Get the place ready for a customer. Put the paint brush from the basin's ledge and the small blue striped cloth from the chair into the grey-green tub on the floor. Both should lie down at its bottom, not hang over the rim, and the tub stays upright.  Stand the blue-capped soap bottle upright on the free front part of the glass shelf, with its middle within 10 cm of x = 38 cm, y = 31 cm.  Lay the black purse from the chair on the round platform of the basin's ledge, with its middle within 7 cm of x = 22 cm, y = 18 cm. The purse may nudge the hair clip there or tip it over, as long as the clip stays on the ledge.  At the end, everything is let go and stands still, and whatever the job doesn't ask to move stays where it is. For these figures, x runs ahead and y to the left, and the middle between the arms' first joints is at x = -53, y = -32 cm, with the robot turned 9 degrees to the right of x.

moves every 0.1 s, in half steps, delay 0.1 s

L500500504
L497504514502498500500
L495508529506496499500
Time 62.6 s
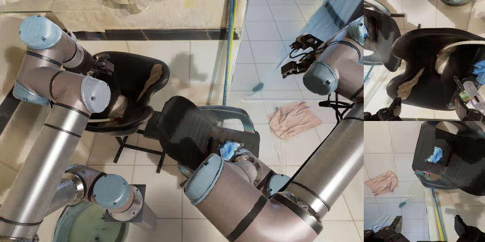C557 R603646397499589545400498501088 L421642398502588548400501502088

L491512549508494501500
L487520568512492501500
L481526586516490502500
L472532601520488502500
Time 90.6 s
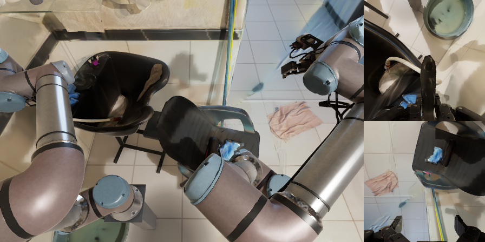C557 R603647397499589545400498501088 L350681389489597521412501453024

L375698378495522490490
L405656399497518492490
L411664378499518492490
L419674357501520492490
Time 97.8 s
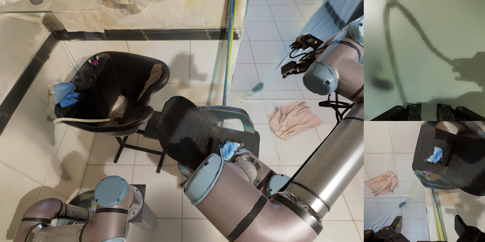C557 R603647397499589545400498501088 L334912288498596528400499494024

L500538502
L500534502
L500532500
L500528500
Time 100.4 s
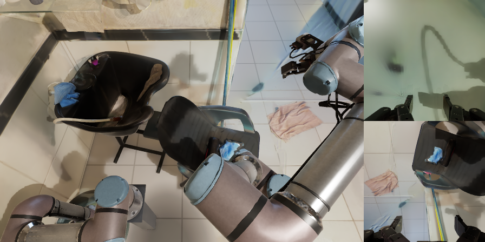C557 R603647397499589545400498501088 L334895289498596528400500494053

L507330509
L509316513500500500508
L507356509500500500508
L509352511500500500509
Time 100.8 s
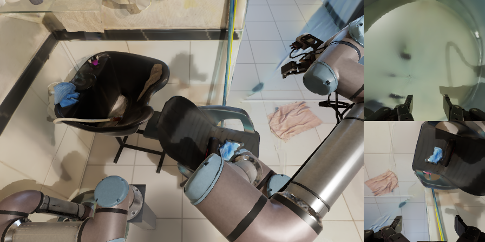C557 R603647397499589545400498501088 L335875290499596528400500494053

L511346513500500500518
L512330517500500500511
L516318520500500500518
L514358517500500500518
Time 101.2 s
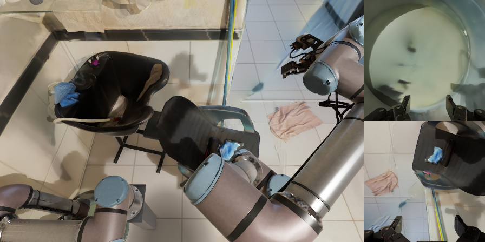C557 R603647397499589545400498501088 L336856292499596528400500494069

L516354518500500500510
L518348520500500500513
L523332524500500500506
L527320529
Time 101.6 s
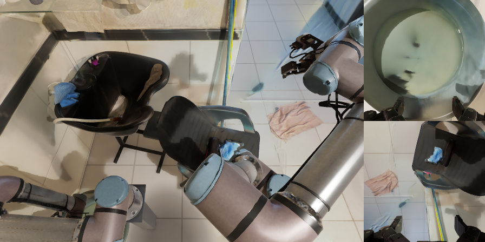C557 R603647397499589545400498501088 L338837294499596528400500494080

L523360524
L525356526
L527352527
L531336533
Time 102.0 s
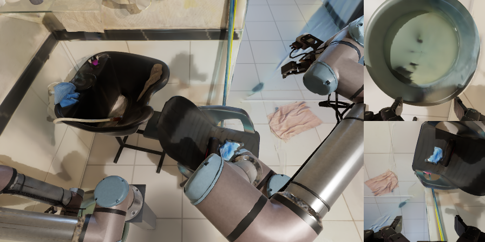C557 R603647397499589545400498501088 L341819298499596528400500494084

L536324539
L529362529
L531360533
L534356537498498500500
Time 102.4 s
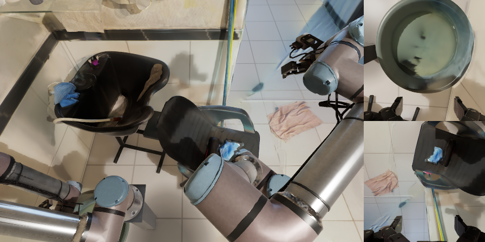C557 R603647397499589545400498501088 L345799302499596528400500494084

L536342543496496500500
L539328550492494501500
L532368541494494501500
L535364545492494499500
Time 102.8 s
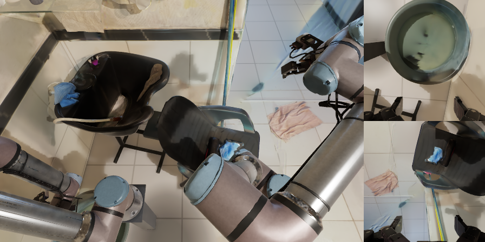C557 R603647397499589545400498501088 L348780307498597526400500492084

L537362549490492499500
L540348556488490499500
L543336566486486497500
L533372553488488499500
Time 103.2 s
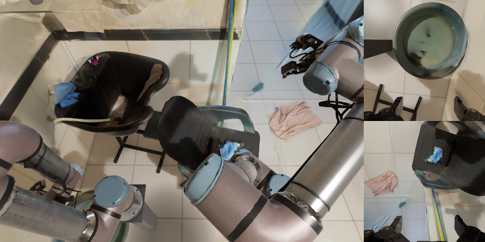C557 R603647397499589545400498501088 L352763313498598521401500489084

L536370557486486497500
L538368562484484498500
L541354572479482496500
L545342584478480496500
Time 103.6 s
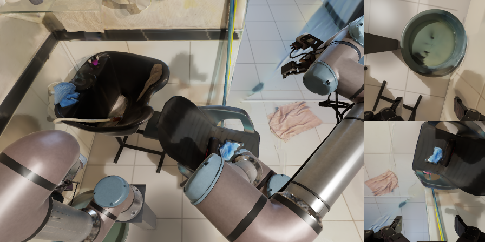C557 R603647397499589545400498501088 L357747321498599515402501483084

L535376567482484498500
L539374570482482498500
L544372574481484496500
L553362585481482496500
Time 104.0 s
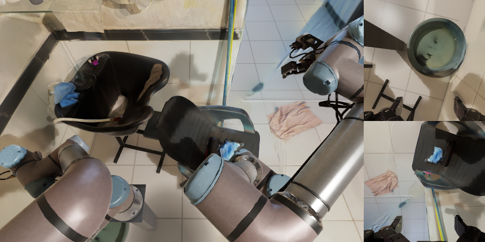C557 R603647397499589545400498501088 L362731330499600506403500475084

L562354596481484496500
L552386577486488497500
L558386581488488497500
L565388588490490497500
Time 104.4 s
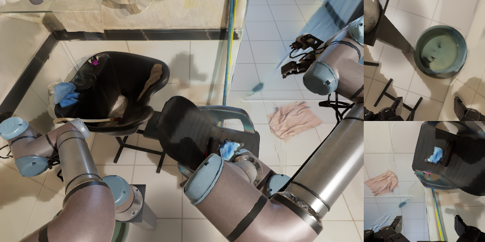C557 R603647397499589545400498501088 L368715340500600499405500469084

L576384601492490497500
L590382612494492497500
L573410587496496498500
L582412592
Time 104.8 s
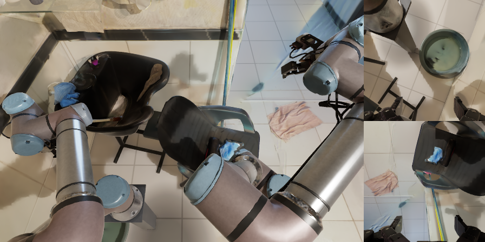C557 R603647397499589545400498501088 L377702352502600496406500466084

L590412593500498500500
L601404604502496502500
L615398607507494505500
L593420583507494505500
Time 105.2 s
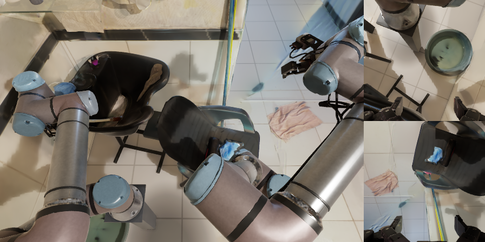C557 R603647397499589545400498501088 L388692364501600496407500465084

L599418581509494507500
L606416578513490511500
L621408582518486514500
L635400581522482520500
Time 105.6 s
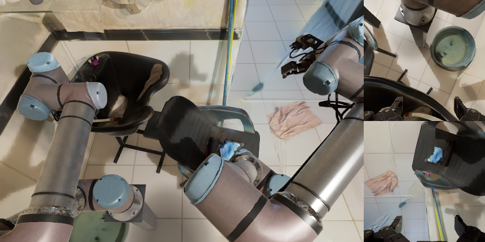C557 R603647397499589545400498501088 L401682373498600500408498461084

L607420562520484516500
L612418559522482518500
L618416558524480522500
L631408563527478525500
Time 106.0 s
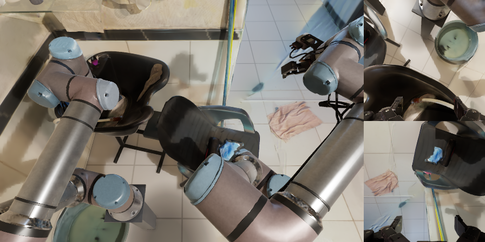C557 R603647397499589545400498501088 L415672381489599508411494454084

L643400566527474527500
L614420551522480522500
L618418552523478524500
L622416554523478526500
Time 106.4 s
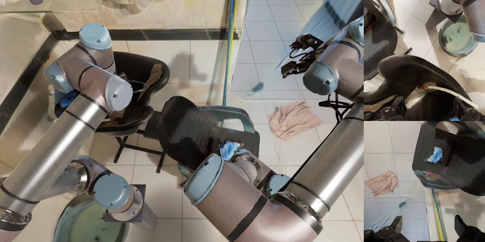C557 R603647397499589545400498501088 L430661389478596516417490445084

L633408561525474528500
L607426547520480522500
L578446534514486515500
L546468519509492509500
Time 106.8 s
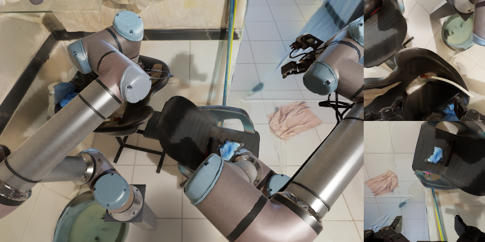C557 R603647397499589545400498501088 L444652395466592522424487437084

L525484510504496504500
L513492505
L506496503
L502498502
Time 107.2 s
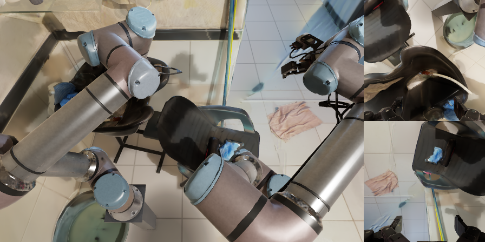C557 R603647397499589545400498501088 L447650396464591523425487435084

hold
hold
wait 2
L504502504
L519510510500498498500
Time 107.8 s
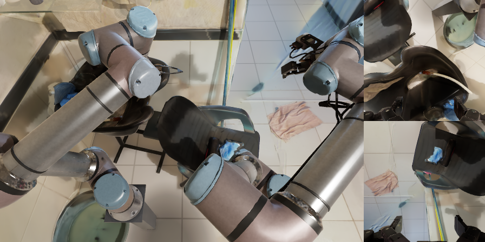C557 R603647397499589545400498501088 L447649396464590523425487435084

L544520522499494494500
L576536537501488490500
L612552553502484484500
L646572568502480478500
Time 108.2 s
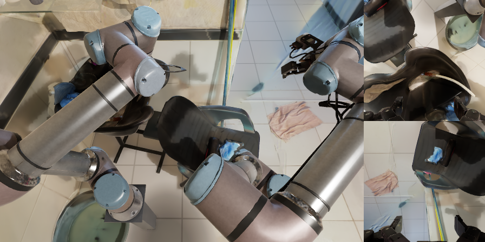C557 R603647397499589545400498501088 L453652399466591522427489433084

L677592579501476474500
L702612588501472470500
L727636594499468466500
L678610573499476472500
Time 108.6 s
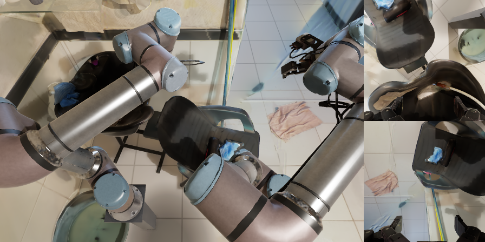C557 R603647397499589545400498501088 L474664409474595519433497425084

L692628571499474470500
L704648572497470468500
L664622556497476474500
L687650558495472470500
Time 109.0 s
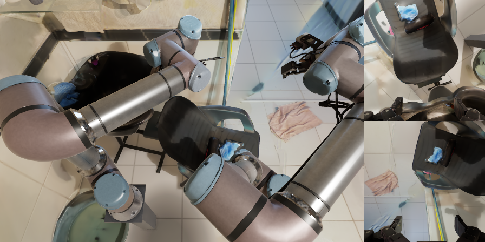C557 R603647397499589545400498501088 L498680418485597516443505418084

L703676556493470467500
L665646544493476473500
L683674542491472471500
L693700537489468467500
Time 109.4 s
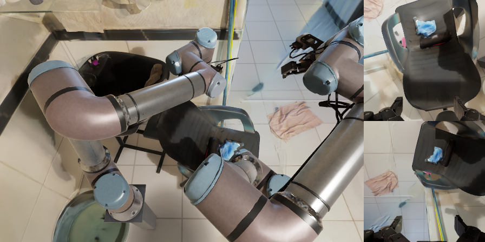C557 R603647397499589545400498501088 L519698425495599513453509412084

L653664527491474475500
L665692520489472471500
L668714511487470469500
L633676505489476475500
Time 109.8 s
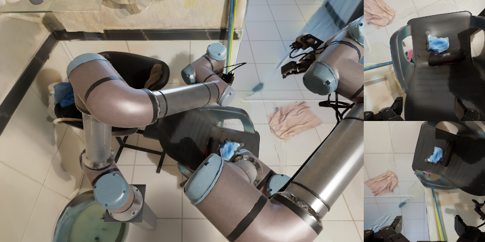C557 R603647397499589545400498501088 L539720428506599509465510407084

L640700496485474471500
L637718486483472470500
L607676485485478475500
L606694475483476474500
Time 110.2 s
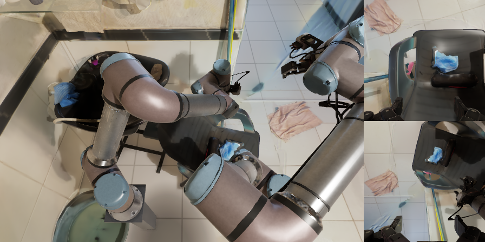C557 R603647397499589545400498501088 L556745428517598504477508403084

L601706464481474474500
L597724450477474472500
L588732439475472472500
L574728432475474472500
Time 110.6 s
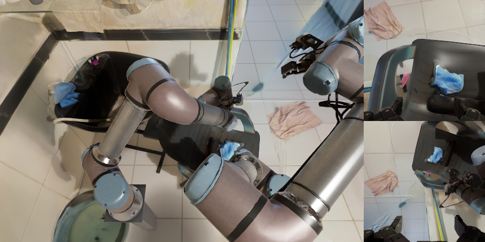C557 R603647397499589545400498501088 L568769424528596499488502401084

L557712428475476474500
L541690428478480478500
L529666429478482480500
L518638436482486484500
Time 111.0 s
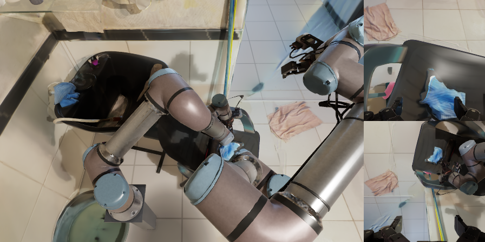C557 R603647397499589545400498501088 L575794416538592493498493400084

L511610445485490487500
L506578459489492491500
L503550472493496495500
L502530482496498496500
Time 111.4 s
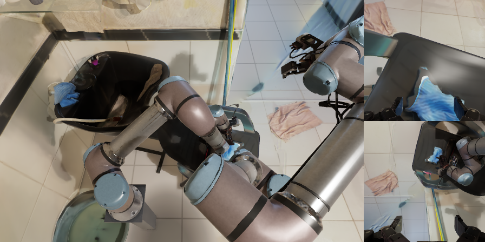C557 R603647397499589545400498501088 L576806411544589490501488401084

L501516490
L501508494
L502504496
L502504496
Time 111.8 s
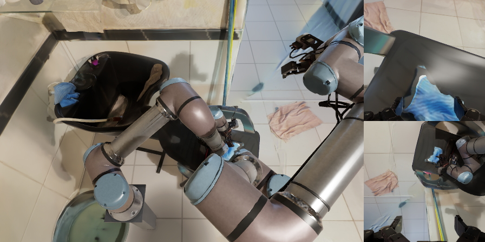C557 R603647397499589545400498501088 L576808410544589489502487401084

L500502496
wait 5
L504508500500498502500
L508514501502496502500
L512520501504494502500
L514524503504494502500
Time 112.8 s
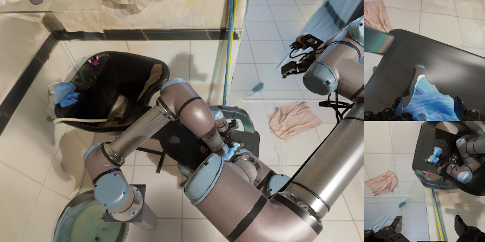C557 R603647397499589545400498501088 L576809409544589489503487401084

L516526502506492499500
L516528502506492499500
L518528502506492499500
L518528502506494501500
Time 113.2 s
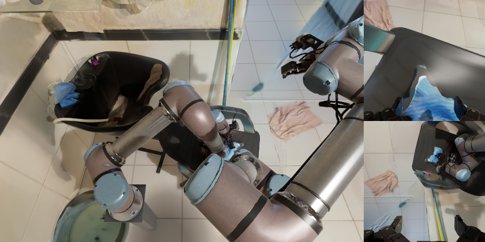C557 R603647397499589545400498501088 L578813409544589492506489401084

L514522503504494502500
L514522503504494502500
L514524503504494500500
L516526502504494500500
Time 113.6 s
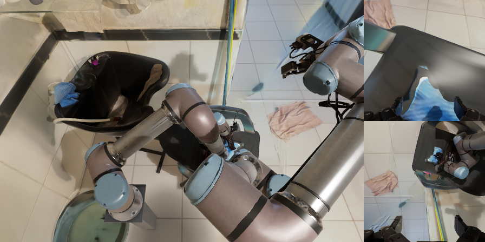C557 R603647397499589545400498501088 L580816409544590495508491401084

L516528502506494499500
L518528502506494501500
L518528502506494501500
L518528502506494501500
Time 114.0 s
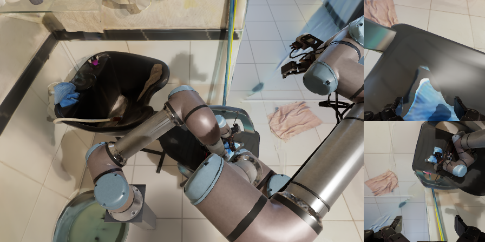C557 R603647397499589545400498501088 L581819409544590498511493401084

L516526502506494499500
L514522501504494500500
L512520501
L512518501
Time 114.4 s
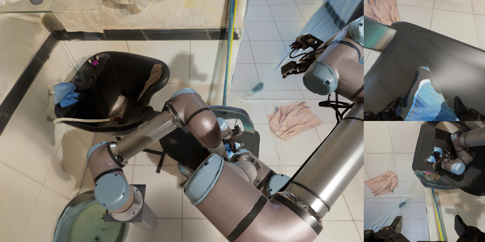C557 R603647397499589545400498501088 L583822409543590501513495401084

L510516501
L510514503
L508512503
L506510503
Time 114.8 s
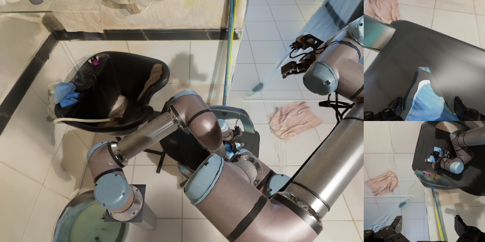C557 R603647397499589545400498501088 L584824408543590501514495401084

L504508502
L504506502
L504506502
L504506502
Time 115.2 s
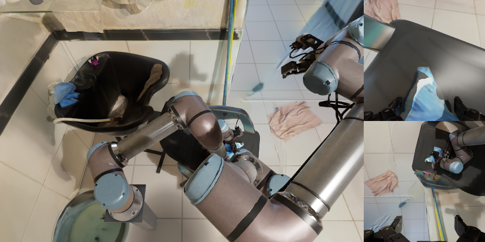C557 R603647397499589545400498501088 L585825409544590501514495401084

L504506502
L502506502
L502506502
L502506502
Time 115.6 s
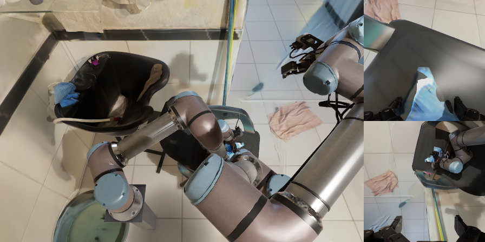C557 R603647397499589545400498501088 L585825409544590501514495401084

L502506502
L500506502
L500500500
hold
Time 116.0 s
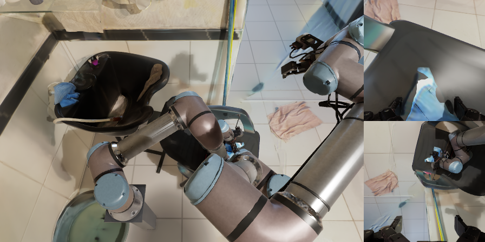C557 R603647397499589545400498501088 L586825409544590501514495401084

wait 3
L498496500
L496492500
L494490501502500500486
L494486501502500500486
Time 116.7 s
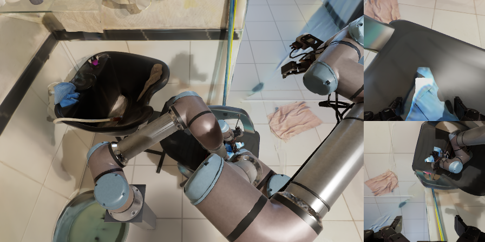C557 R603647397499589545400498501088 L585825408543590501514495401084

L494484503502500500474
L496482502502500500474
L494486503500500500471
L496486502500500500474
